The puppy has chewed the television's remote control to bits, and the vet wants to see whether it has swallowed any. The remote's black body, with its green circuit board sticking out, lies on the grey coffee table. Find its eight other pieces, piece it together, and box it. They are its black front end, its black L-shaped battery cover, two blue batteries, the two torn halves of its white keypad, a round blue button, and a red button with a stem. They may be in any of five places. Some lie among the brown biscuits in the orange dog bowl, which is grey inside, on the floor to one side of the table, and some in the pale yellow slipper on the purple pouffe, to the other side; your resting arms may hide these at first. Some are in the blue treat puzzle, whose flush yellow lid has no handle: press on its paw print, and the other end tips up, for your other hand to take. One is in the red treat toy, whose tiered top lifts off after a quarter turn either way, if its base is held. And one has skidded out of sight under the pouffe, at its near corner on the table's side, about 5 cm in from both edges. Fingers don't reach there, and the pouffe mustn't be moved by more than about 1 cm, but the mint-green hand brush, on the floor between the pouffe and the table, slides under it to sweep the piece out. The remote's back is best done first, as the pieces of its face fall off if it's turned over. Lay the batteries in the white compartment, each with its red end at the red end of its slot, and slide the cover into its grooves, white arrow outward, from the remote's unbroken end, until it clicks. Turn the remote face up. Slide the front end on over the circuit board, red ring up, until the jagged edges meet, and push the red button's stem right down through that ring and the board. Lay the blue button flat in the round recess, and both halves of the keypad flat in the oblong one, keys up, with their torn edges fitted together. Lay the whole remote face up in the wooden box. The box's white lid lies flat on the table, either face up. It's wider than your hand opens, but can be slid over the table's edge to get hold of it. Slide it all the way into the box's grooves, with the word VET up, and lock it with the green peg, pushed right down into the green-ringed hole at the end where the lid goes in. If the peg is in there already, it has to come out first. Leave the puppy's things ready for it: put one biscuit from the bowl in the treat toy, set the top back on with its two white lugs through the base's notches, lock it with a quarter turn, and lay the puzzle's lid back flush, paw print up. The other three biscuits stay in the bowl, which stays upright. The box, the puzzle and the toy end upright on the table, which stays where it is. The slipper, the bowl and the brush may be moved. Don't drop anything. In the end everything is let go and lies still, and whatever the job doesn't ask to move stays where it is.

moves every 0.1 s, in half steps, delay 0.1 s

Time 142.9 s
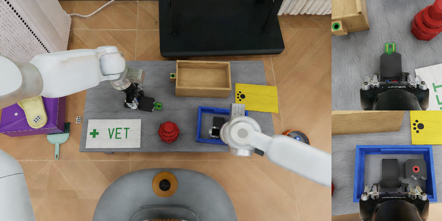C570 R558726306504597525599499490054e634634243 L481727337527596493483498402054e420593289

R487426498508496514490 L524420499488484481490
R475442488514494526490 L533428497482480476490
R477458470513494529490 L531434495481480474490
R473466465513494531490 L534434498482478476490e458516482
R474468464513494531490 L531434498482478476490e457520481
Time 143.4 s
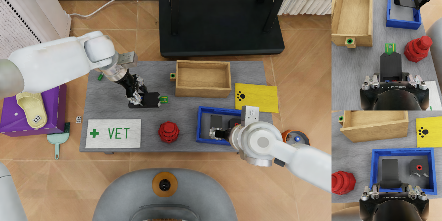C570 R552711302484593533598518495054e640625232 L488710334544588485496485401054e413590285

R475470463513494531490 L537434495481478474490
R474470461513494531490 L536434494481478474490
R474474458513496531490 L533434494481480474490
R473474460513494531490 L531436489481480474490
R473474457512494533490 L533436491481478474490
